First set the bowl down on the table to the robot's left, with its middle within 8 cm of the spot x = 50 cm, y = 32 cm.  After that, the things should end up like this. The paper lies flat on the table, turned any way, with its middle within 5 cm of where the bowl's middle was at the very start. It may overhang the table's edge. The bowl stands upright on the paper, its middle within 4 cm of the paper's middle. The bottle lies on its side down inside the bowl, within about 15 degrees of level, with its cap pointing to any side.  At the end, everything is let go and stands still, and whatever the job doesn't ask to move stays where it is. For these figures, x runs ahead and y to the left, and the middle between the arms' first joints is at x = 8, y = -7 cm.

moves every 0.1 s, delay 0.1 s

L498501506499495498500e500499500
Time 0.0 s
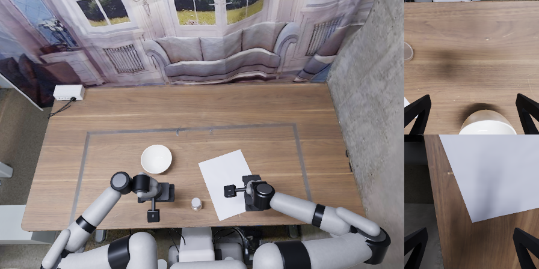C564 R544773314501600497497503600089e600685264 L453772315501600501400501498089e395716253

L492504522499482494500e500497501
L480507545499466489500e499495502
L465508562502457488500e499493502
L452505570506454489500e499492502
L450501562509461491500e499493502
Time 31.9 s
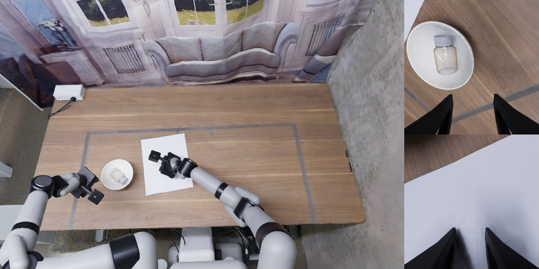C564 R445804360444580518530500595030e533736295 L388767328515597519439524424042e394676248

R483507501
R485509504500499497500
R492499502500499497500
R500488497500498497500
R518476499
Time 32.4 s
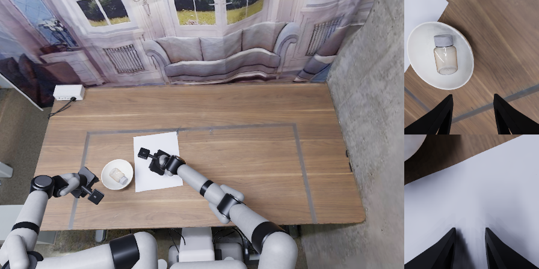C564 R437802361445581518530500595030e525731296 L388767328515597519439524424042e394676248

R527467500
R538465502
R542468501
R543469499
R541467500
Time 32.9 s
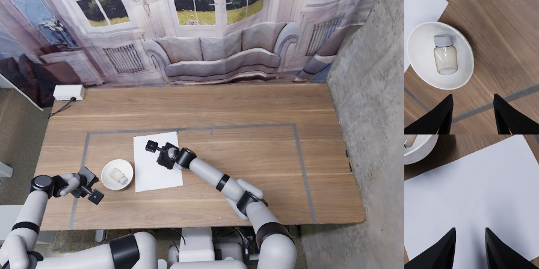C564 R452782361444581518529499596030e541730298 L388767328515597519439524424042e394676248

R541466501
R542464503
R540465502
R539466501
R530475501
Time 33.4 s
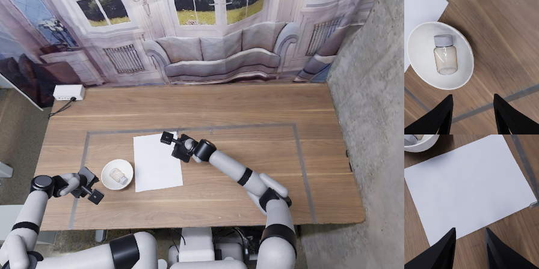C564 R470764362444581517528499596030e557723299 L388767328515597519439524424042e394676248

R523483501
R512494499
R505501499
R500503499
R499504499
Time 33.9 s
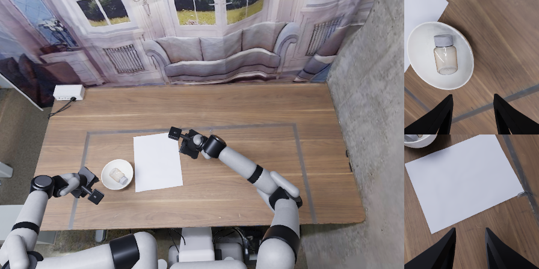C564 R475760363445582518529499596030e563719299 L388767328515597519439524424042e394676248

R500500500
R500500500
hold
hold
R501502499
R501502499
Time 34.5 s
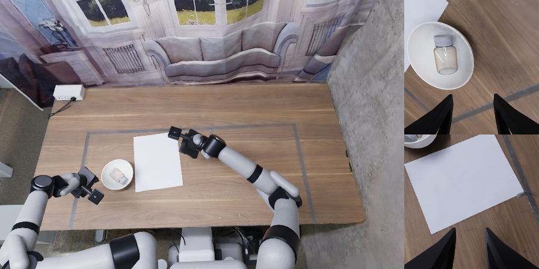C564 R475759363445582518529499596030e562719299 L388767328515597519439524424042e394676248

hold
hold
L501506502
L502512503
L502516503
L502515502
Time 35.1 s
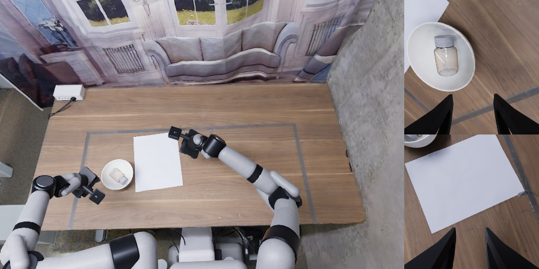C564 R475759363445582517529499596030e562719299 L390770329516597519439525425042e394679248

L499514502
L497515502
L498517502
L499518502
L499518503
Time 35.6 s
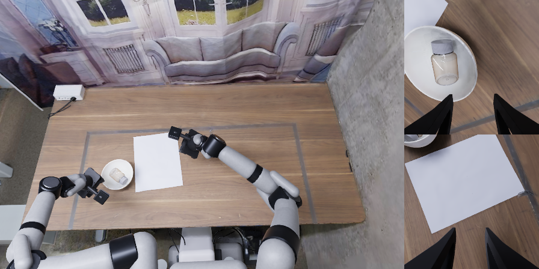C564 R475760363445582517529499596030e562719299 L391777330516597519439525425042e392685249

L499517502
L499517502
L498517502
L498517503
L500518502
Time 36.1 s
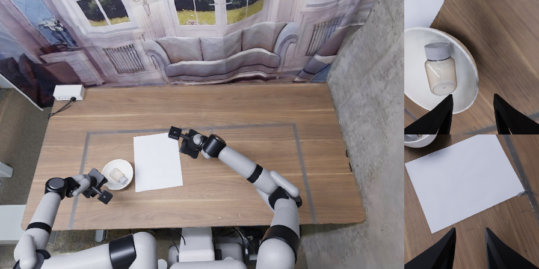C564 R475760363445582517529499596030e562719299 L392784332516597519439525425042e392693250

L500518502
L499517501
L498516502
L499516502
L500517502
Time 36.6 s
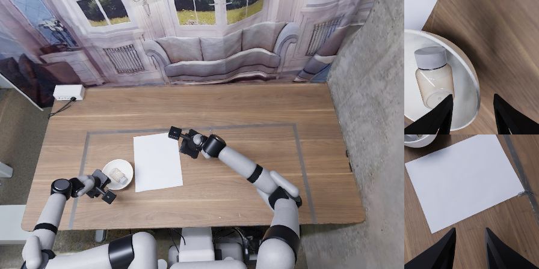C564 R475760363445582517529499596030e562719299 L393791334516597520439525425042e392700251

L500516500
L499510499499500500460
L498504498499500500460
L497501499499500501473
L497502498499500501494
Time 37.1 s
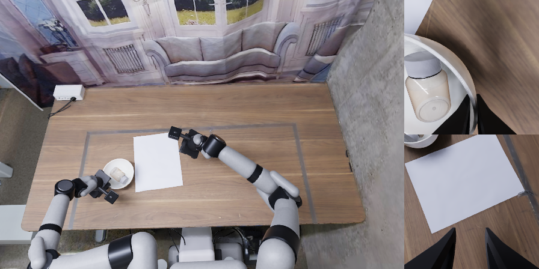C564 R475760363445582517529499596030e562719299 L393794335516597520439525425005e392705251

L497502499499500501495
L497501499499500501495
L498500499500500500495
L500495499
L501488500
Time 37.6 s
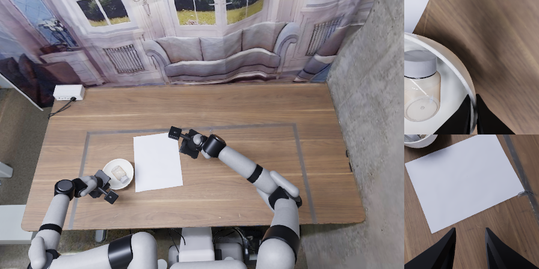C564 R475760363445582517529499596030e562719299 L393794334515597519439524425005e392704251

L508481504
L515475509
L514478509
L510482507
L505491503
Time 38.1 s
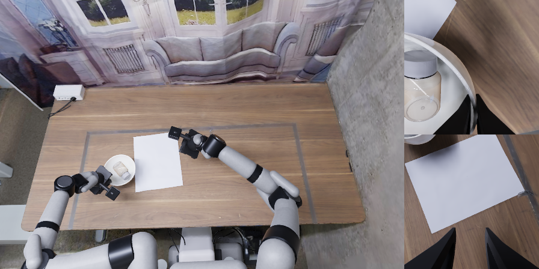C564 R475760363445582517529499596030e562719299 L397786337515597519439525425005e392699251

L504496502
hold
L501499501
L501498501
L501498501
L501498501
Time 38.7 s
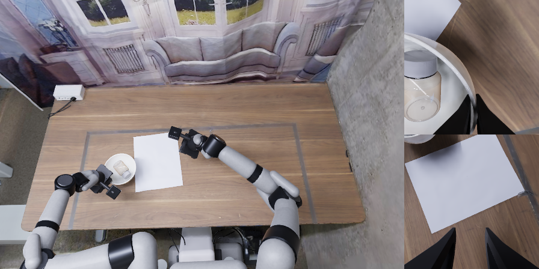C564 R475760363445582517529499596030e562719299 L398785337515597519439525425005e392698251

hold
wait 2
L506500503
L511501505
L515500507
L513501505
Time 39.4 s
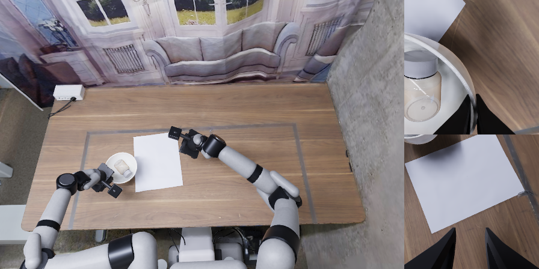C564 R475760363445582517529499596030e562719299 L400785339514597519439524425005e392698251

L513501506
L513501506
L517501507
L516501507
L516501508
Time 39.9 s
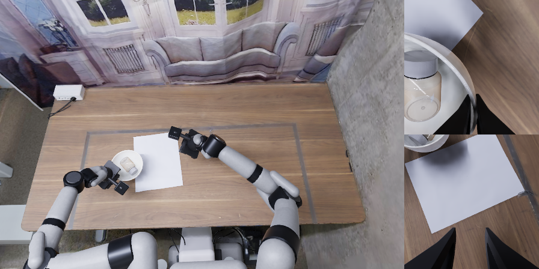C564 R475760363445582517529499596030e562719299 L406785342515597519439524424005e392702252

L513501507
L513501506
L513501506
L516501507
L516501508
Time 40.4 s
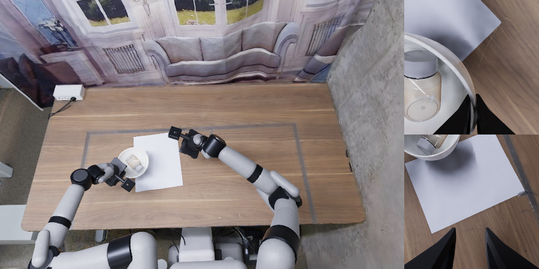C564 R475760363445582517529499596030e562719299 L412785345515597519439525424005e393705254

L515501508
L513501507
L513501507
L514502507
L516503507
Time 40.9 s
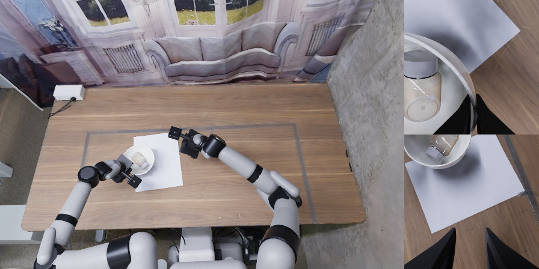C564 R475760363445582517529499596030e562719299 L418785348515597519439524424005e394710256

L516503508
L515503508
L513502507
L512504506
L512506506
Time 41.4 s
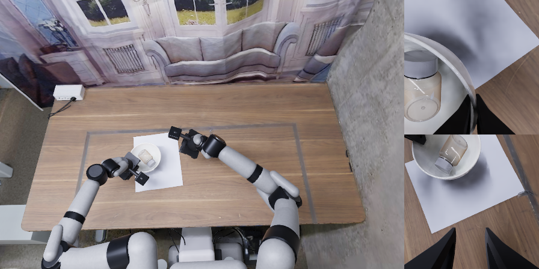C564 R475760363445582517529499596030e562719299 L424787351515597519439525424005e396715258

L513508507
L512508507
L511508507
L508507506
L507510505
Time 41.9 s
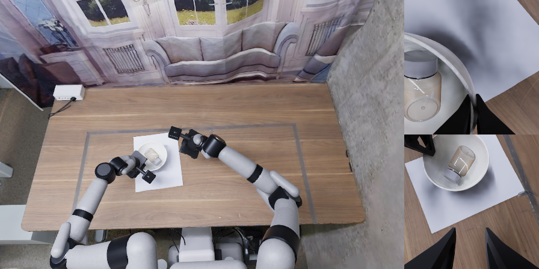C564 R475760363445582517529499596030e562719299 L431790354516597520439525425005e399720260

L506512505
L506514504
L504509503500499500525
L501504502500499500525
L499503500500500501519
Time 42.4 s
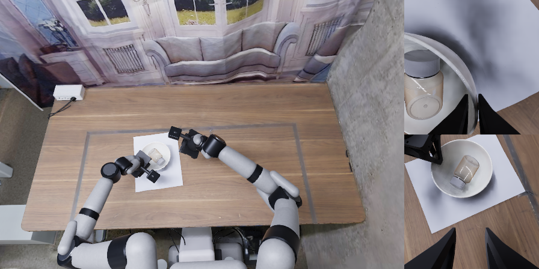C564 R475760363445582517529499596030e562719299 L433793355516597520439525425026e401723262

L499503500
L499502500
L499502500
L500502500
L498495499
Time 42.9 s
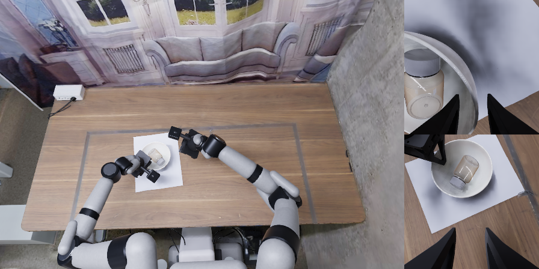C564 R475760363445582517529499596030e562719299 L433793356515597520439525425029e400722262

L497488497
L495475494499500500511
L493464494500500500511
L490459495501500501513
L490461493500500501508
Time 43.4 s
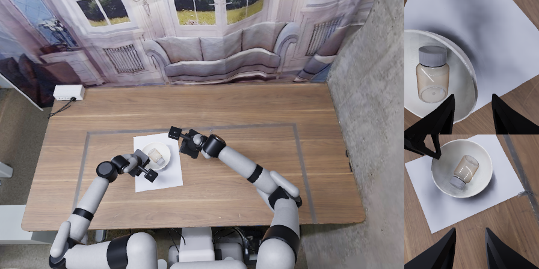C564 R475760363445582517529499596030e562719299 L432782353516597520439525425042e397716260

L492471493499500501508
L493478495500500501505
L497489496
L499496498
hold
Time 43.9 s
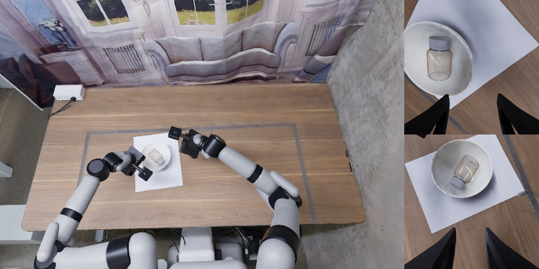C564 R475760363445582517529499596030e562719299 L429773351515597519439524425050e394707258

L502498500
L502499500
L502498500
L501498500
hold
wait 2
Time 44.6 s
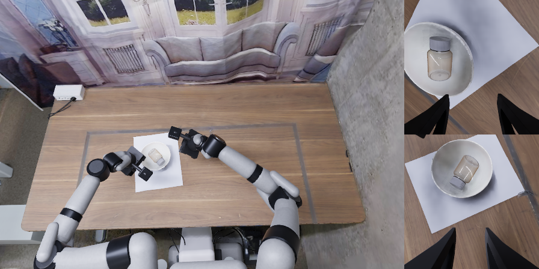C564 R475760363445582517529499596030e562719299 L430773351515597519439524425050e394707257

hold
hold
hold
hold
hold
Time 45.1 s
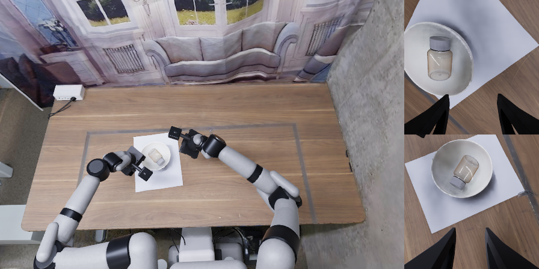C564 R475760363445582517529499596030e562719299 L430773351515597519439524425050e394707257

hold
hold
hold
hold
hold
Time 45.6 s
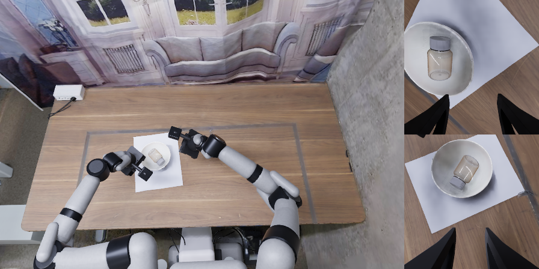C564 R475760363445582517529499596030e562719299 L430773351515597519439524425050e394707257

done
